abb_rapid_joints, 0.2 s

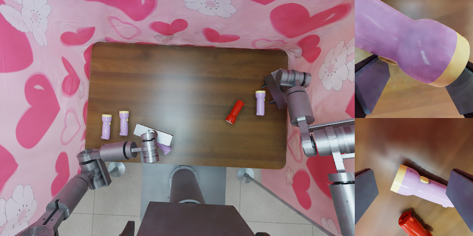R joints -15 96 55 19 -142 -60 -123, 513 -358 72, 0 0 -100, -88 -47 0, 74. L joints -112 -92 165 -98 -21 105 116, 300 153 62, 0 0 -100, 28 96 0, 55. Camera 333 58 1068, 5 0 -100, 5 -100 0
T_ROB_R: MoveAbsJ [-14.9,96.2,54.9,18.6,-142.0,-60.0,-123.5], vmax, fine, tool0;
T_ROB_R: g_MoveTo 74.3;
T_ROB_L: MoveAbsJ [-111.8,-92.2,164.9,-97.6,-21.3,104.5,116.4], vmax, fine, tool0;
T_ROB_L: g_MoveTo 55.0;

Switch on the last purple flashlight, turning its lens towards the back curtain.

T_ROB_R: g_MoveTo 75.3;
T_ROB_L: MoveAbsJ [-112.4,-93.0,164.2,-96.1,-21.3,104.2,126.0], vmax, fine, tool0;
T_ROB_L: g_MoveTo 49.6;
